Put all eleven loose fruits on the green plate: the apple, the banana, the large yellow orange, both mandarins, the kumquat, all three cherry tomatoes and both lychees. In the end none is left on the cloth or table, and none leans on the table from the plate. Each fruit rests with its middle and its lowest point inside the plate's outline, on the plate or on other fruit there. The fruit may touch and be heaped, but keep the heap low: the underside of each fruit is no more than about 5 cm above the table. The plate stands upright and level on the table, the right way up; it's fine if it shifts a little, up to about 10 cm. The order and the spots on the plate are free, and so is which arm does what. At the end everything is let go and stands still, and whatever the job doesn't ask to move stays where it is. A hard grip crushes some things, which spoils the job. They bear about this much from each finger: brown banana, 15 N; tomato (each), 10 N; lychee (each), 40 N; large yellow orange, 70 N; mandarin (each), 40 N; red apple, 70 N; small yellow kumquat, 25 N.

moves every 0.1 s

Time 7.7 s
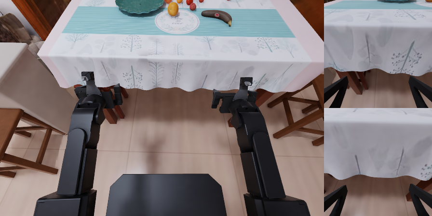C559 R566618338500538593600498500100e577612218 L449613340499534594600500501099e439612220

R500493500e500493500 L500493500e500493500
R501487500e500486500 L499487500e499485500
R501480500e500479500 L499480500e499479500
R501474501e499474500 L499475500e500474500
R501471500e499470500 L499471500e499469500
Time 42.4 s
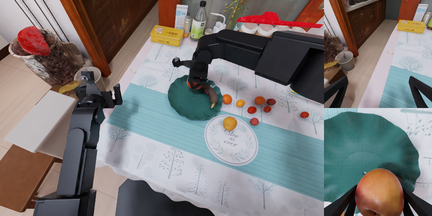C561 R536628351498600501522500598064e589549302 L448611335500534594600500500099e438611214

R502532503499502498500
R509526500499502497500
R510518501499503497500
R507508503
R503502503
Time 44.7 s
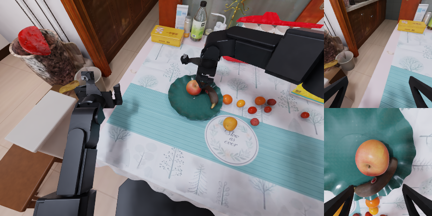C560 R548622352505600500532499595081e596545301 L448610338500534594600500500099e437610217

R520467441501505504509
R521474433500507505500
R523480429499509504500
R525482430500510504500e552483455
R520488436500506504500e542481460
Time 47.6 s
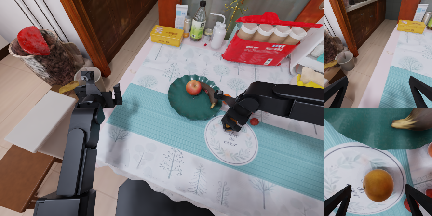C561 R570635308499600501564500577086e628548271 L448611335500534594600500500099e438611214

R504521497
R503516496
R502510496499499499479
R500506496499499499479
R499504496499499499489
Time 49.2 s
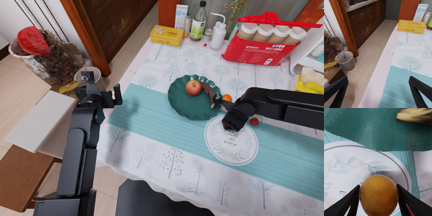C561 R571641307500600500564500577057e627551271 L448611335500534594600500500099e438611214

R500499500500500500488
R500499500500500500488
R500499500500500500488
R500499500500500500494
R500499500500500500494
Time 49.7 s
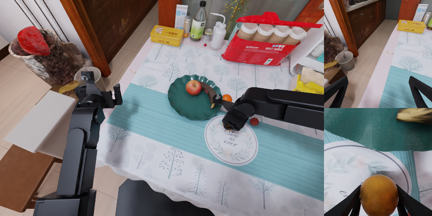C561 R571641307500600500564500577050e627551271 L448611335500534594600500500099e438611214

R502486505500500501494
R504473510500500501504
R496459517501501501500
R489451523503502501500
R464458530504504503500
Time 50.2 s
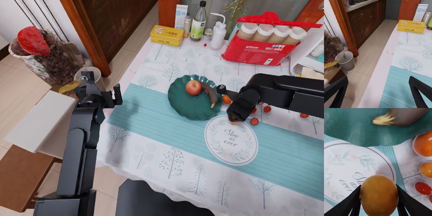C561 R574630313505600497568499573050e626547274 L448611335500534594600500500099e438611214

R446468533503506504500
R431486537502506505500
R436498541503509504500
R458511540501509502500
R471517536500506501500
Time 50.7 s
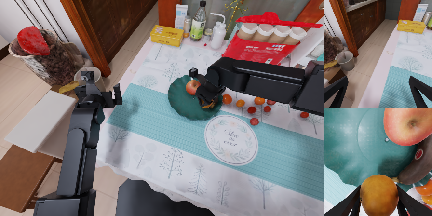C561 R547629327500600499574501567050e609554288 L448611335500534594600500500099e438611214

R487522525501505500500
R499524514500504500500e484504508
R502520503e492501504
R505514501
R500504503
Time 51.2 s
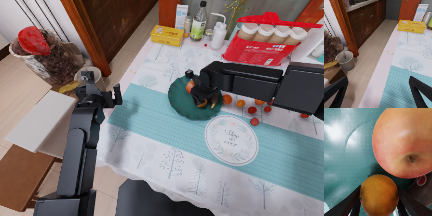C560 R544637336501600500578500563050e601556294 L448610338500534594600500500099e437610217

R498501501
hold
hold
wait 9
R500498501501499500514
R500497502501499499509
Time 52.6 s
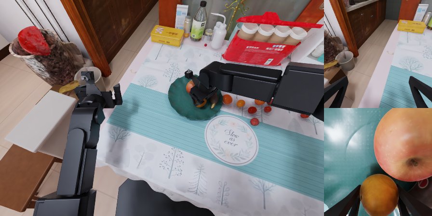C560 R543638336500600500578500563057e601555295 L448610338500534594600500500099e437610217

R503484506
R504471510
R508456513502497501500
R512451508502494501500
R523455502502484502519
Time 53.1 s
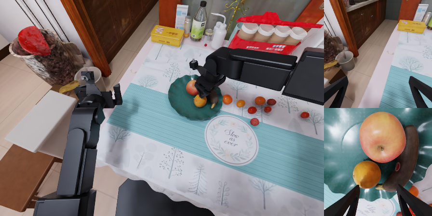C560 R549625340503600498573499568063e604547295 L448610338500534594600500500099e437610217

R526461500502474503519e528461492
R533471499501473501511e525463492
R536478499502471499500
R537491500501473499500
R542498501501476498500
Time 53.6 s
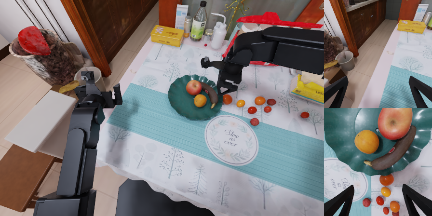C560 R561615338498600499526501597077e614534292 L448610338500534594600500500099e437610217

R545506508502484497500
R542511509501490498500
R527524506500495498500
R516532504
R508530498
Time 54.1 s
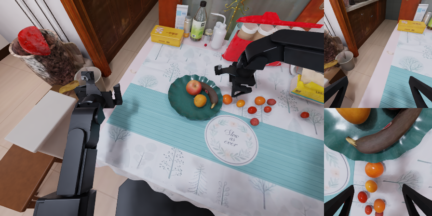C560 R575622342499600502512498599077e615534291 L448610338500534594600500500099e437610217

R501522496
R502508500
R504502501
R503501501
R503501500
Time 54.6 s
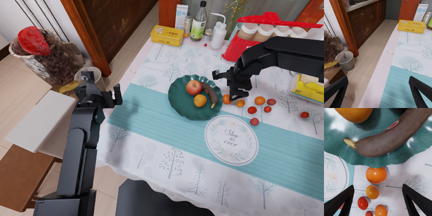C560 R574628341500600500512500599077e613537292 L448610338500534594600500500099e437610217

R502501500
hold
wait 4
R500504499
R500508498
R500519497
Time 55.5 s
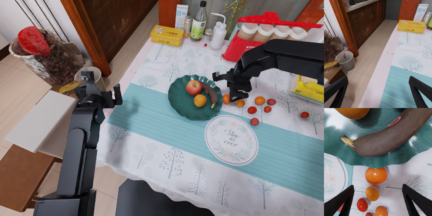C560 R575631340500600501512499599077e613539292 L448610338500534594600500500099e437610217

R500526497
R500526497
R501521497
R502513500
R502509500
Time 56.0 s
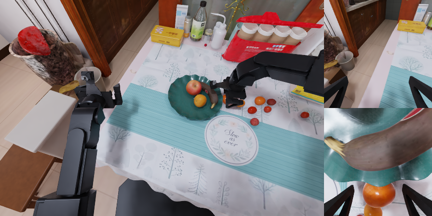C560 R576641339500600500512500599077e610544293 L448610338500534594600500500099e437610217

R501504500500499500479
R500501500499499500479
R499499500499500500490
R499499501
R498498500
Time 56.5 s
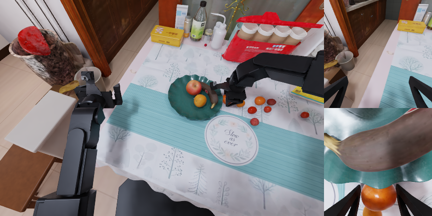C560 R576642339501600500512500599056e609544293 L448610338500534594600500500099e437610217

R498498500
R498498500
R498498500
R498499501
hold
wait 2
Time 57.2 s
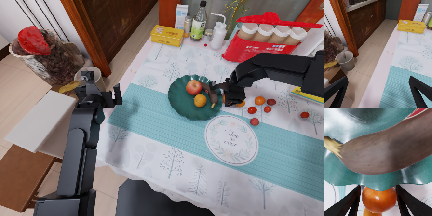C560 R576642339500600500511500599056e609544293 L448610338500534594600500500099e437610217

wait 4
R501499500500500500495
R501499500500500500495
R501499500500500500492
R501499500500500500492
R501499500500500500492
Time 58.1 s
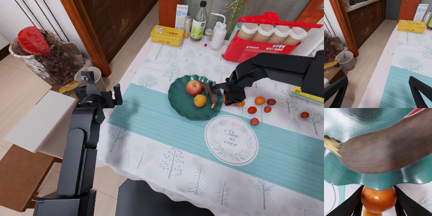C560 R576642339500600500511500599043e609544293 L448610338500534594600500500099e437610217

R501499500501500500492
R500499500501500500492
R498499499500499500492
R497499499500499500492
R499499499500500500495
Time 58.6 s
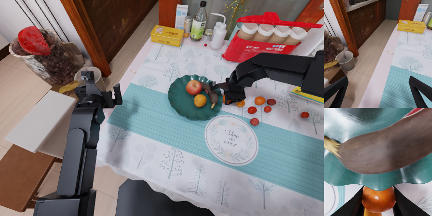C560 R576642340500600500512500599038e609544293 L448610338500534594600500500099e437610217

R499499499500499500495
R502487503500499500506
R507474508
R507461509
R505455505
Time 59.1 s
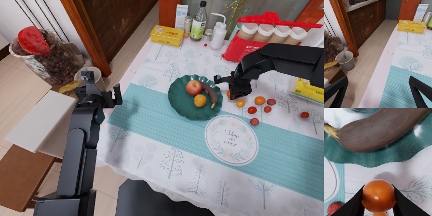C560 R580633342503600499514500599038e611540293 L448610338500534594600500500099e437610217

R479457494501502502500
R456459491501504502500
R436467490502505503500
R426473491502507504500e489509507
R419486488501507505500e478518513
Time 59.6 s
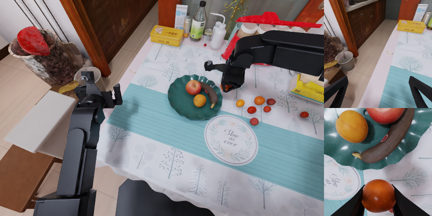C561 R563619338505600501534497594038e612538291 L448611335500534594600500500099e438611214

R417497486500508506500
R424512483498506503500
R429521486499504503500
R448531489
R468539494500500502500
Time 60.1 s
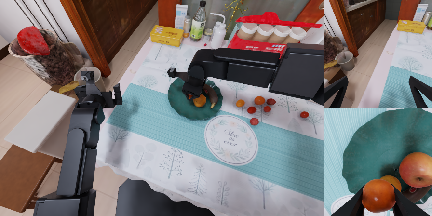C561 R532627332500600500542500591038e597549298 L448611335500534594600500500099e438611214

R492537501
R507533503499503497500
R508523504499502497500e492505501
R505516504
R500508502
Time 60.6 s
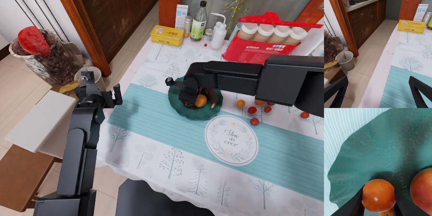C560 R529638335500600500543500590038e590554301 L448610338500534594600500500099e437610217

R501503502
R502503501
R502503501
R502503501
R502503501
R501502501
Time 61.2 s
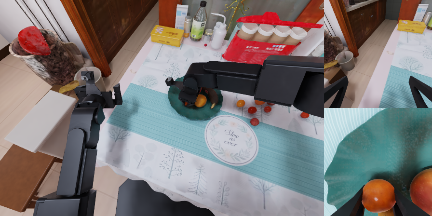C560 R530639335501600500544500590038e590554301 L448610338500534594600500500099e437610217

hold
hold
hold
hold
hold
R500499500501501501514
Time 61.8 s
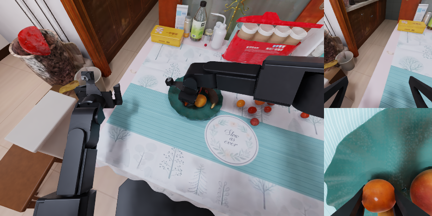C560 R529639335501600500544500590040e589554301 L448610338500534594600500500099e437610217

R499499501501501501513
R502486504500500500508
R505472510
R508460511
R514452511503501502500
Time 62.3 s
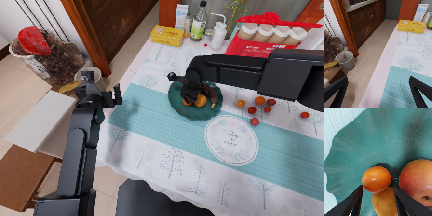C560 R533632338503600499546500589049e593550301 L448610338500534594600500500099e437610217

R529455502502500503514
R540460497501499503514
R554468497501503502508
R559473499502505502500
R557479498502506502500
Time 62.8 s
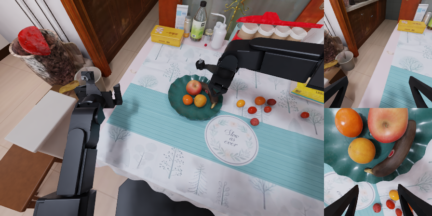C560 R557620338503600498550500586062e611541293 L448610338500534594600500500099e437610217

R556482498502507502500
R556486499502507502500
R559490500502508502500
R562497502501509501500
R569503505501511500500
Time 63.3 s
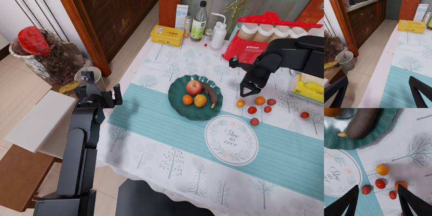C560 R584618336500600499558501581062e625534280 L448610338500534594600500500099e437610217

R569505505501510499500
R566506502501509498500
R553508502501507498500
R543510501500505498500
R526518502500503499500
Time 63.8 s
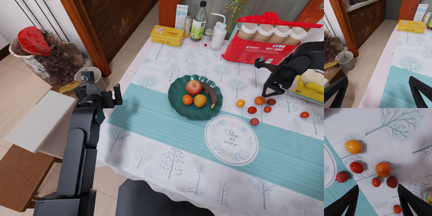C560 R610622338499600500566501575062e629533276 L448610338500534594600500500099e437610217

R514525501
R506524498e495516503
R499518499e495513503
R500506503
R503498505
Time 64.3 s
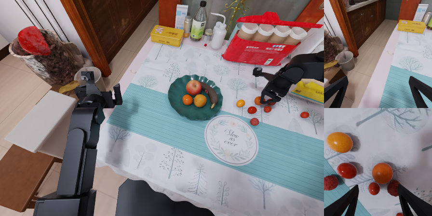C560 R613631336500600498567502575062e628538277 L448610338500534594600500500099e437610217

R503496505
R502496505
R501496505
R501496505
R500496504
R501496503
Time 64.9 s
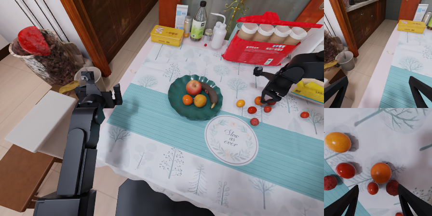C560 R613631336500600499567501574062e628538277 L448610338500534594600500500099e437610217

R500497502
R500498502
hold
hold
R499502502500502500509
R498506503500503499509
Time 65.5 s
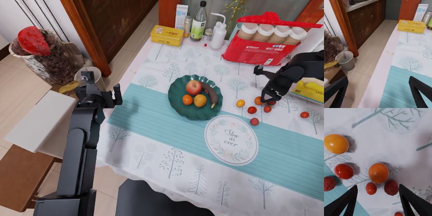C560 R613631338501600500568500573068e627539277 L448610338500534594600500500099e437610217

R497514503500506500505
R497520501499507501500
R499526496498505501500
R500526495
R503520495
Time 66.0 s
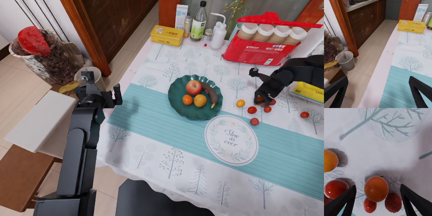C560 R612638340499600502573499568071e624543280 L448610338500534594600500500099e437610217

R505516494
R505510493498500499479
R503507493498500499479
R500506493498500499489
R500506493
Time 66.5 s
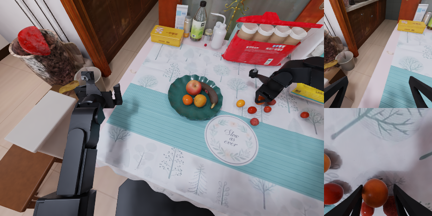C560 R613640341500600502574499567048e623544281 L448610338500534594600500500099e437610217

R499506493
R499506493
R499504495
R499502497
hold
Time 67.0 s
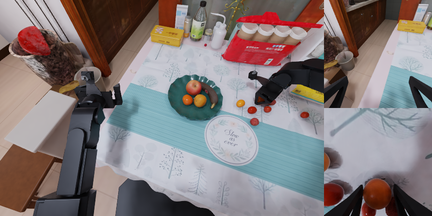C560 R613642339501600500574499568048e623545281 L448610338500534594600500500099e437610217

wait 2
R499500499500499500495
R499500499500499500495
R499499500500500500492
R499499500500500500492
R498499500500500501492
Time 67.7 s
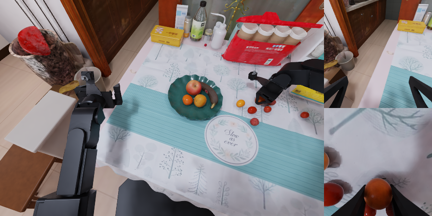C560 R613642339501600500574499568036e623545281 L448610338500534594600500500099e437610217

R499499500500500501492
R499499501501500500492
R500499501501500500492
R499499500500500501495
R501499500500500500495
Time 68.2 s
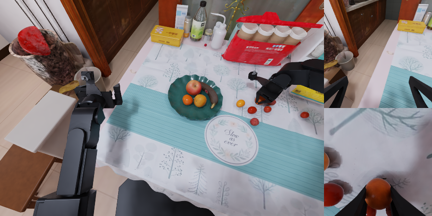C560 R613642339501600500574499568031e623545281 L448610338500534594600500500099e437610217

R502486505500500500506
R504473510
R493462513
R483455514
R455458510503494503500
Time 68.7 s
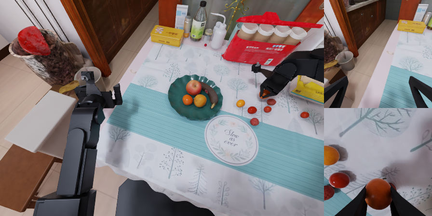C560 R612631341504600497575499566032e624540280 L448610338500534594600500500099e437610217

R433463510502489504500
R424468510502484504500
R422471512503480504500e485501516
R427475510502478503500e481503519
R432479509502478503500
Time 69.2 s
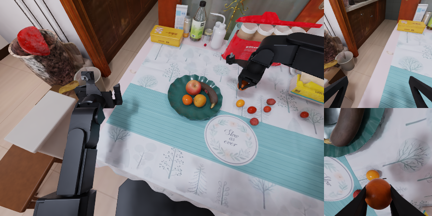C561 R585622341501600498558501581032e621540283 L448611335500534594600500500099e438611214

R436482509502477501500
R437482509502477501500
R437487508502477501500
R439493506501478500500
R438501507501481500500
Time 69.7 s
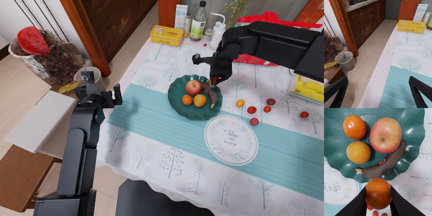C561 R551617344499600499518501598032e604542296 L448611335500534594600500500099e438611214

R438506511502483500500
R445515513501490499500
R449520514501495498500
R465531511
R480541507
